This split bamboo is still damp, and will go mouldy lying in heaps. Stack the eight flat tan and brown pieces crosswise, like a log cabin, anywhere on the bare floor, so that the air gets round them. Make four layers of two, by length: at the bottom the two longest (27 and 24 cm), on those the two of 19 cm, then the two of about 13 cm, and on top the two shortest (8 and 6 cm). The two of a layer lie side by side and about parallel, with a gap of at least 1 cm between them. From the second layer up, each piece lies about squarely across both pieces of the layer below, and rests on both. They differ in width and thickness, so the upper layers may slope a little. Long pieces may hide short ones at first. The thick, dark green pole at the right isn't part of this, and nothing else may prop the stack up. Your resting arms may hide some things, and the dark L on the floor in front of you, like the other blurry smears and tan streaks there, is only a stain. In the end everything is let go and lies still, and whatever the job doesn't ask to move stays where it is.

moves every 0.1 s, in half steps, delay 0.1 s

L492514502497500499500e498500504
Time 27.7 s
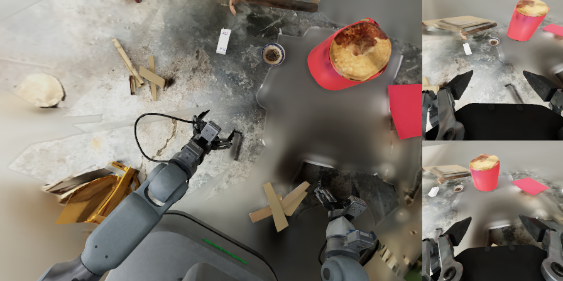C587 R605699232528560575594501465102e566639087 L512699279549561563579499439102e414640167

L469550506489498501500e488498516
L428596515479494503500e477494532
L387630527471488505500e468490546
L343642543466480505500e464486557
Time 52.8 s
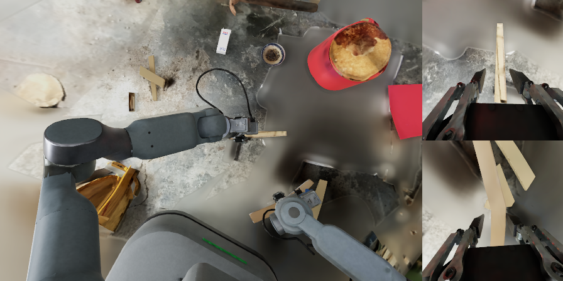C587 R569736202517598489546482413049e621621162 L541740272552585502503501400051e431624250

L503498498
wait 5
L483506514504504502500e498494505
L435522555511518512500e496474521
L357540613523532528500e492446539
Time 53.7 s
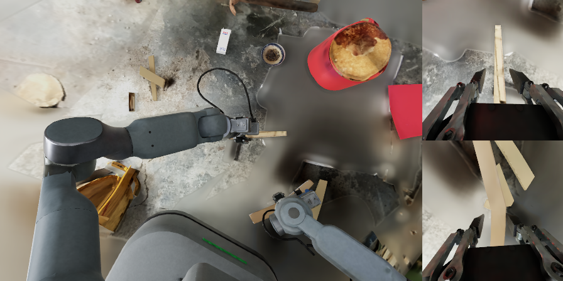C587 R569736201517598489546482413049e621621162 L540741272551586500498501400052e431622252

L272542673528540546500e487424551
L336524620518524531500e491448533
L299504637515524540500e489442529
L222482650513538559500e487426535
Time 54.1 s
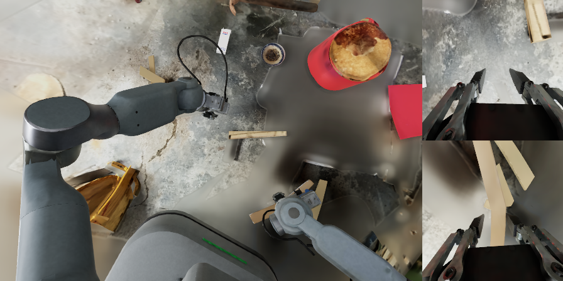C587 R569736201517598489546482413049e621621162 L507747296530595503473511405052e429611259

L276476641516518544500e485442522
L282452623512512541500e484448516
L279440593503518549500e491450517
L292432599508506542500e486454512
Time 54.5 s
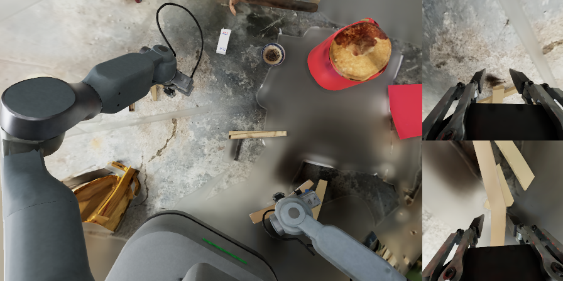C587 R569736201517598489546482413049e621621162 L461741319498600506452504412052e427601263

L407464546505502518500e491480505
L481494506
hold
hold
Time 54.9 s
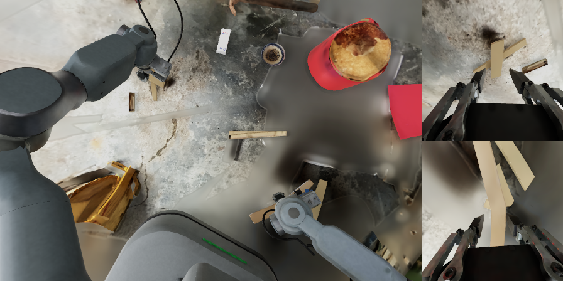C587 R569736201517598489546482413049e620621163 L443734329485598509450501413052e426596264

hold
R494504522504506502490e493506504
R472514576512520505490e471526518
R443522635518538511490e442550535
R423524665518552515490e419564544
R427522659514558517490e411562541
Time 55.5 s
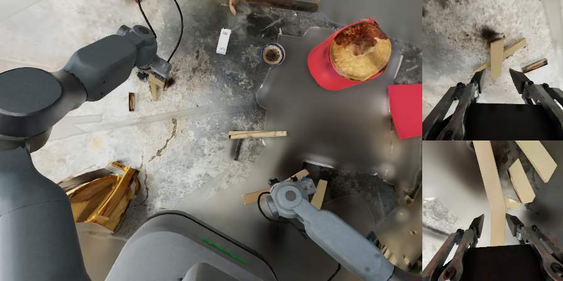C587 R561739220510599495530492405049e614627167 L443734328485598509450500413052e426596264

R436520622510552517490e419552532
R460516571504536511490e445534517
R484510525498516505490e475516505
R495506503
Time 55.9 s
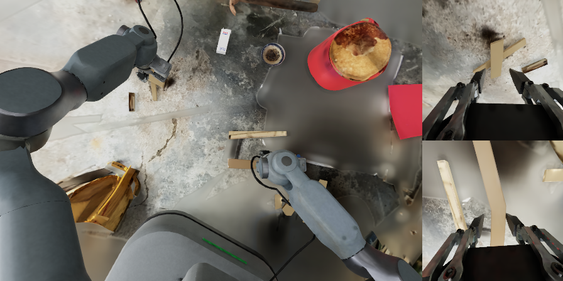C587 R550741241500600500501500400049e600636172 L443734328485598509450500413052e426596264

hold
R495502498
R496500500
R496500500
hold
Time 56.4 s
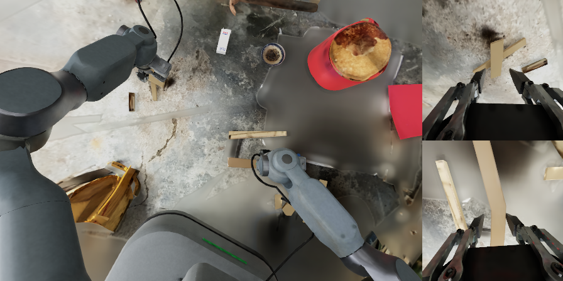C587 R550742241500600499500499400049e599636173 L442734328485598509450500413052e426596264

hold
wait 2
R498516505 L495530503498500497500
R495534512 L490558506496500493500
R497538511502502499490 L486564508
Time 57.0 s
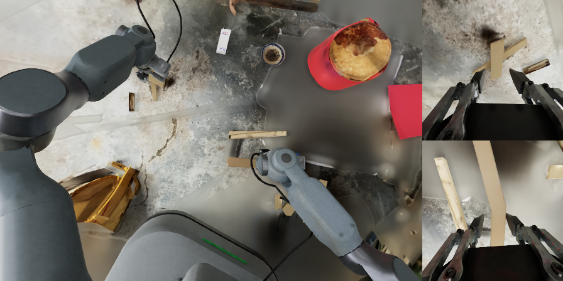C587 R549744242499600499500499400049e598637173 L442738329487599508450500414052e427598264

R500536504 L487548510
R503536501 L495538507
R503528501 L500528504
R503518498 L502518503
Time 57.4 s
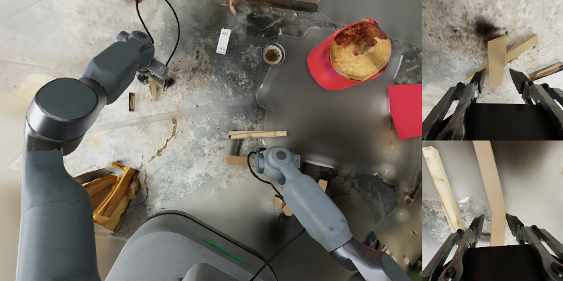C587 R548751243499600500500500400049e594639174 L440747329487599507450500413052e434607263

R503508501500500500514 L502508503501500497460
R503504501500500500514e494506494 L505504502499500498460
R503502501500500500512e494506494 L508502502500500500460
L510502501500500500469
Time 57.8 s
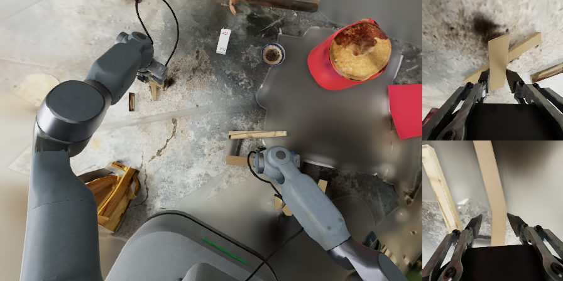C587 R549752244499600500500500400060e593640173 L439749330488599507450500413033e436609263

L510500501501500497469
L510500501501500497469
L510502501
R502476499 L507478501
R500452500 L507452501
R517438493 L510442494
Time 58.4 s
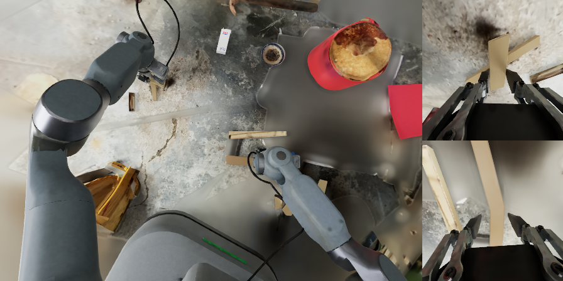C587 R549750243499600499500499400062e594639173 L440746330488599507450500413033e435607263

R531436482 L516450484
R526462485 L520474482
R504484502 L507490492
R497496502 L493498495
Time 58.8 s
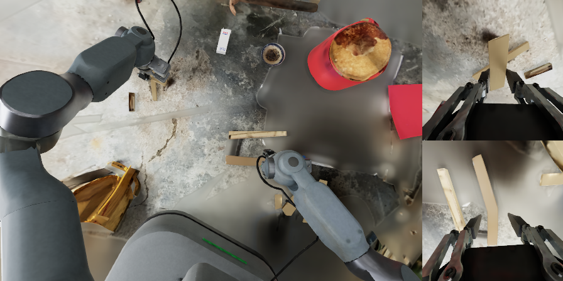C587 R553741240499600499500499400062e601636170 L444739328489599507450501413033e428599264

L487498498
L488498500
L493500499
L496500500
